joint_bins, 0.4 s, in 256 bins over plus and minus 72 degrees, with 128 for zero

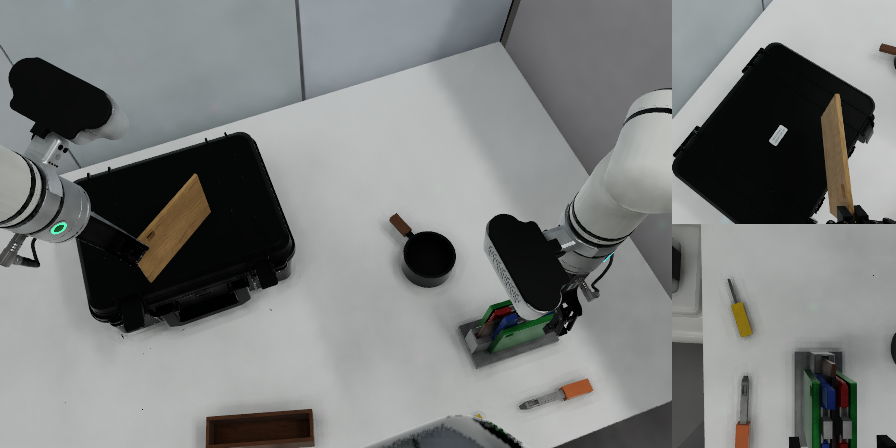R joints 28 62 -133 -98 -110 -69 132, 261 -320 145, 0 -4 -100, 100 -2 0, 61. L joints -66 -81 122 68 -77 -76 9, 441 115 256, 17 -22 -96, -79 -61 0, 5. Camera 90 12 841, 45 -17 -88, -35 -94 0

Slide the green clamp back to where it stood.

128 128 129 131 131 130 123 254 128 128 128 128 128 128 128 0
